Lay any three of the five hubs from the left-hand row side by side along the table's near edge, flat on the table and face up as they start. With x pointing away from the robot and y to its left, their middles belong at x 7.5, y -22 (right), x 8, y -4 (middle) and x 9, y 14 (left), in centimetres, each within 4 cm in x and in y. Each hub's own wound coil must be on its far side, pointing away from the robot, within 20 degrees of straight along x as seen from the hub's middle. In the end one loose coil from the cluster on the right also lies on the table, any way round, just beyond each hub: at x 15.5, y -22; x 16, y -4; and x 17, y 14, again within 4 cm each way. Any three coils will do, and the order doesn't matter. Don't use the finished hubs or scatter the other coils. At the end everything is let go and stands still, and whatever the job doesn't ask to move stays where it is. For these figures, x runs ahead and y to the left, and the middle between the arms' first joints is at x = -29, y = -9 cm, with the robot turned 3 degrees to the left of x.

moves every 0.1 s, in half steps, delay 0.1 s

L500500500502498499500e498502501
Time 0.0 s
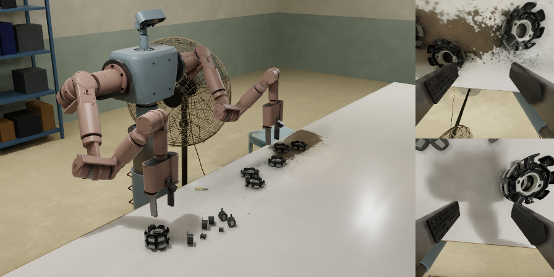C520 R463696596501600497443498418082e414663607 L583697768503600497443499418082e533664774

R498504504 L505502504505494497500e498506504
R498504504 L509504506507488493500e495510506
L511506505509480489500e491516508
L514510503510476486500e487520514
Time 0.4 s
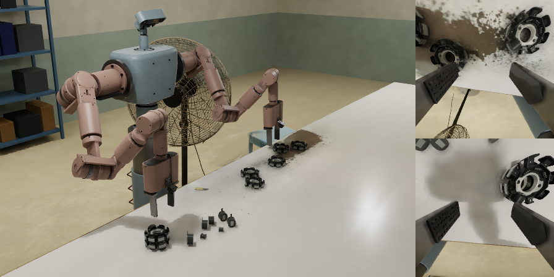C520 R463696596501600497443498418082e414663607 L585698768506600500449503414082e532666774

L516510501511474480500e484524516
L515510497510472479500e481526515
L511510492508472477500e480526516
L511510488505470475500e477528519
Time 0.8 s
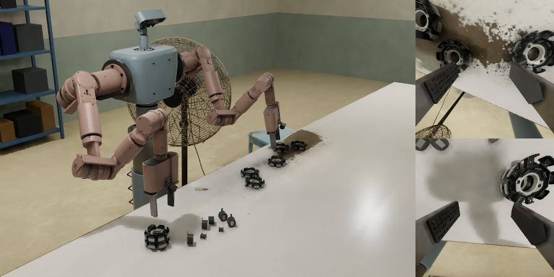C520 R463696596501600497443498418082e414663607 L588700766520598509470514406082e528670777

L506510481501472473500e474530518
L502508474498474472500e472528519
L497508471495476475500e474526518
L493508466492478474500e474526518
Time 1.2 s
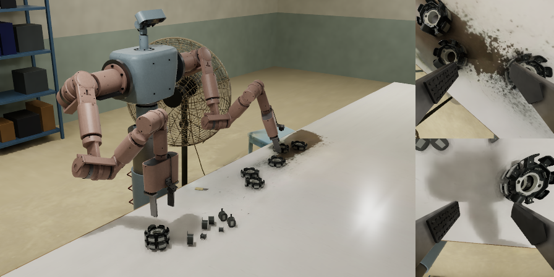C520 R463696596501600497443498418082e414663607 L589701761536592513496516401082e523676780

L489506464490482475500e474524518
L484506467489486481500e476520514
L484506470489488484500e478516513
L486504473489492488500e482514510
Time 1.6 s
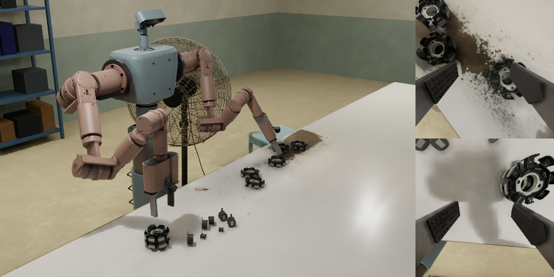C520 R463696596501600497443498418082e414663607 L587703753549586511513506401082e518680783

L486502480492494491500e489510508
L490502490497496495500e493506505
L496502498e499502503
hold
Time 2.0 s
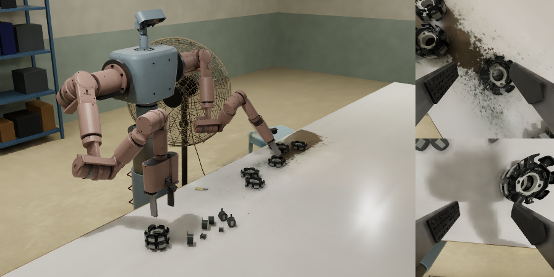C520 R463696596501600497443498418082e414663607 L585703750553584509517499401082e515682784

hold
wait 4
L500504500500500500460
L500508500500500500460
L498508501500502500477e522504524
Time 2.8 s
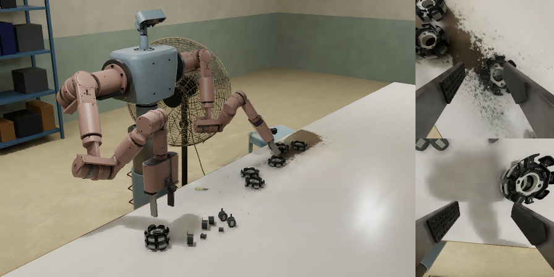C520 R463696596501600497443498418082e414663607 L585703750553584509517500401053e516682785

L499508503500502500489e528504527
L502508503502502499495
L501508502
L500516500
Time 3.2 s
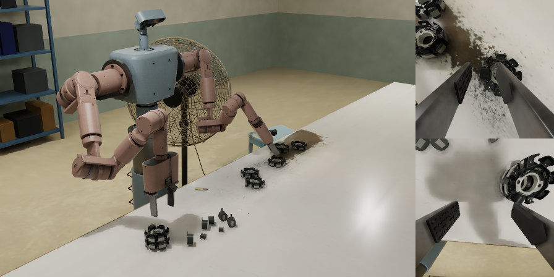C520 R463696596501600497443498418082e414663607 L585705750554584509516500401037e519683789

L500524500e517506527
L499520503e522504528
L502512503
L501506502502500499463
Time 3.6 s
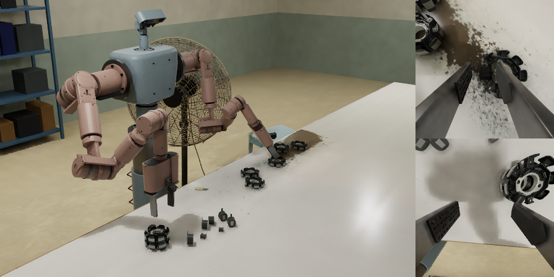C520 R463696596501600497443498418082e414663607 L585709750554584508517499401037e521684792

L500502500500500500463
L500500500500500500483
L500500500500500500483
L500500500500500500483
L500488500
L500476500
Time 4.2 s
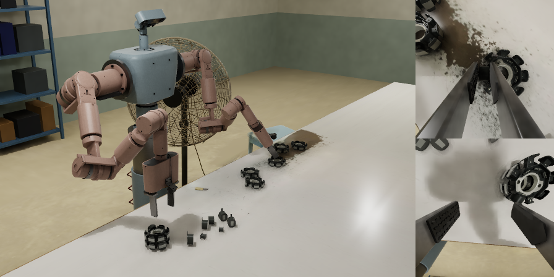C520 R463696596501600497443498418082e414663607 L585709750554584509517500401017e521684792

L500470500e525488495
L502470499e529486497
L502482499
L502482499
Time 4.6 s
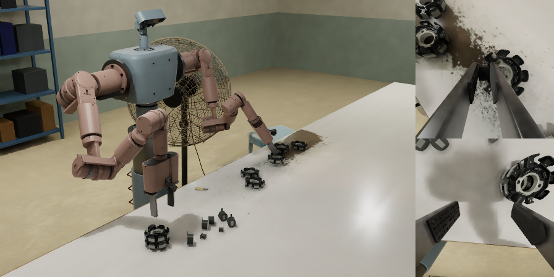C520 R463696596501600497443498418082e414663607 L585704750553584509516500401017e525681791

L500474500
L502468499
L502470499
L501470497
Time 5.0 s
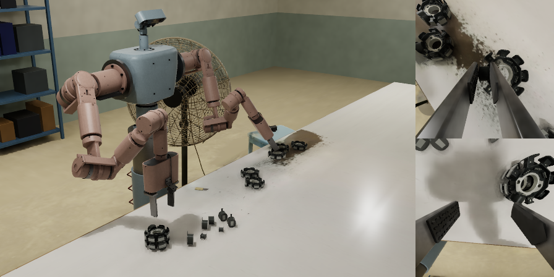C520 R463696596501600497443498418082e414663607 L585699751554584510517500401017e527680789

L501470497
L501482497e517490496
L502492499e511494502
hold
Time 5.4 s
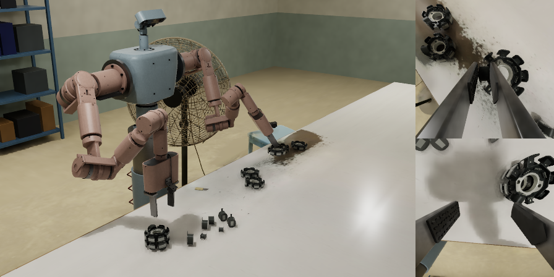C520 R463696596501600497443498418082e414663607 L585695750553584509516500401017e529677787

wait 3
L499500491500504500490e501500497
L497500468501516502490e503496493
L494500436505532504490e507488485
L487500404506546505490e510482476
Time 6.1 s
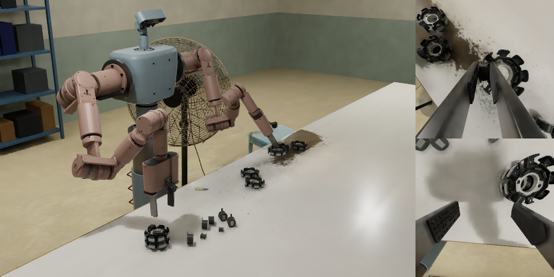C520 R463696596501600497443498418082e414663607 L585695746553584505508501400017e530676786

L477500379506560505490e512478472
L462498358507570507490e513472466
L443498345507578507490e516464460
L424496341506584505490e516462460
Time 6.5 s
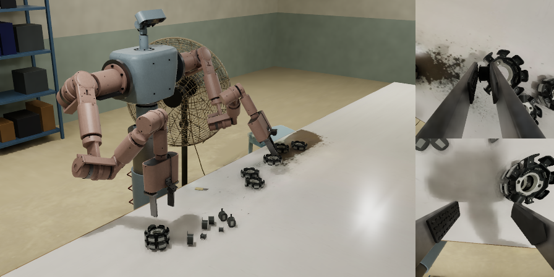C520 R463696596501600497443498418082e414663607 L578695720547587486462507408017e533671780

L404494340506590505490e515456455
L385494349506592505490e514452454
L371492360503590505490e514448454
L358490377500588507490e512448455
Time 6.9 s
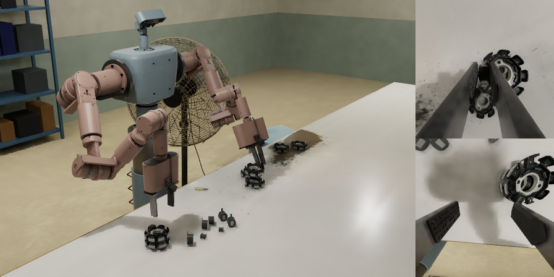C520 R463696596501600497443498418082e414663607 L557695687527590465412508453017e536663772

L357486395498584508490e509446457
L356482412497578507490e508446458
L358478428493570507490e504446461
L369478445493562507490e503450466
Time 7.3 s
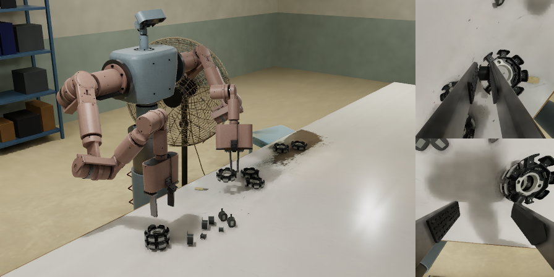C520 R463696596501600497443498418082e414663607 L527692666497590456401503513017e538652763

L382476456491556508490e502450467
L397474464491548508490e501456473
L416478473493538507490e498462477
L432478479493528507490e497468482
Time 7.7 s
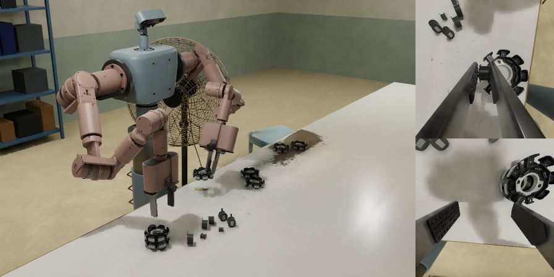C520 R463696596501600497443498418082e414663607 L503688657475586456414500551017e538643757

L451482485493520505490e499478488
L473490492497510502490e498488494
L491496497e499496498
hold
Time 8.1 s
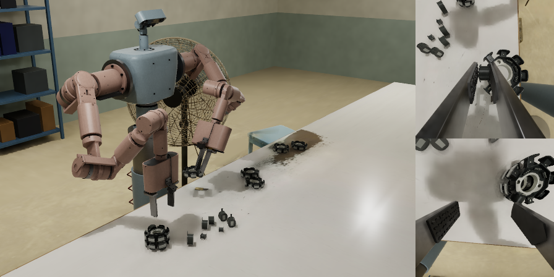C520 R463696596501600497443498418082e414663607 L494685655467584457421500561017e538639755

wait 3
L498512501
L498524501
L498530501
L498530501e483530504
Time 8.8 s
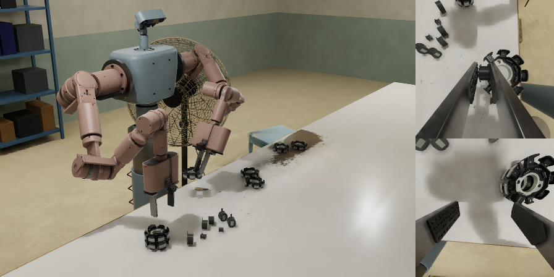C520 R463696596501600497443498418082e414663607 L493687654466584456421500561017e537640755

L500530500e481534504
L496530501
L497530502
L498530501
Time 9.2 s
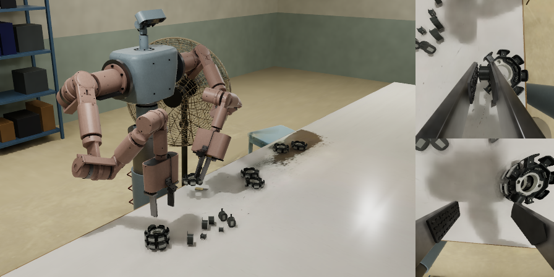C520 R463696596501600497443498418082e414663607 L494694655467584457421500561017e534645756

L498530501
L499530503e483526507
L499530503e480528506
L498530501
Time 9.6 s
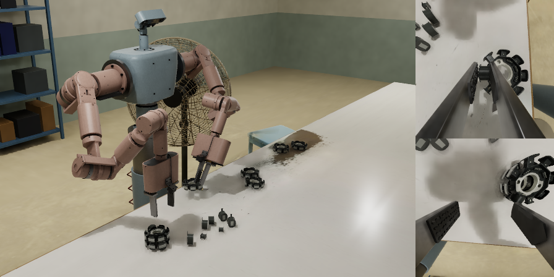C520 R463696596501600497443498418082e414663607 L494700655467584457421500561017e533649757

L497530499
L498530501
L498518501
L498516501500502500490
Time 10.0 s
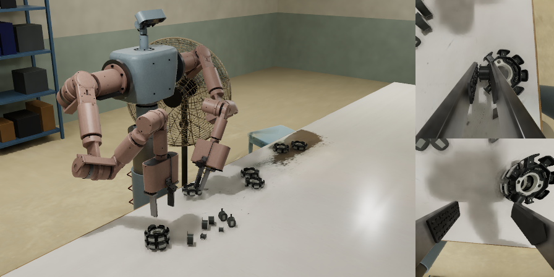C520 R463696596501600497443498418082e414663607 L493705655467584457421500561017e530653758

L498520501e486518505
L501518502e483518504
L498512501
L498508501
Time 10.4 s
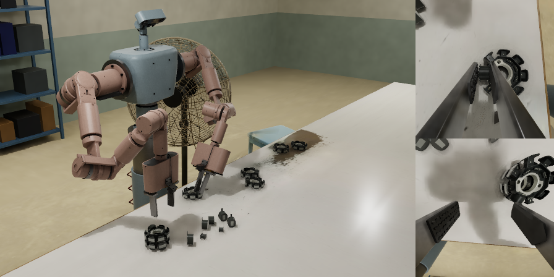C520 R463696596501600497443498418082e414663607 L493709655467584457421500562017e528655759

L500504500500500500518
L500500500500500500518
L500488500500500500509
L500478500
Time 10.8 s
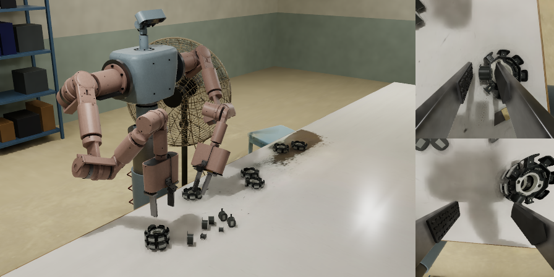C520 R463696596501600497443498418082e414663607 L493709655466584457421500562034e528655759

L500474500
L500472500
L500472500
L500470500
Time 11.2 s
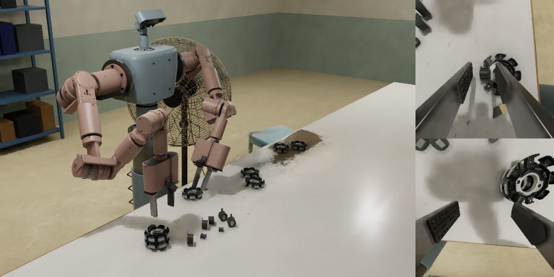C520 R463696596501600497443498418082e414663607 L493704655466584457421500562034e529653758

L500482500
L502494499
hold
hold
